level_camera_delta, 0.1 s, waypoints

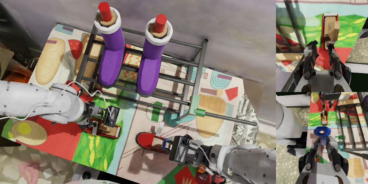R 94 748 -7, -79 57 21, 30 7 95, 18. L -163 860 92, 24 97 -7, -25 -1 -97, 32. Camera 960, 0 98 22, 100 0 0

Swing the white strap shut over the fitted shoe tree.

R500500500501500500482 L503514509501500500501
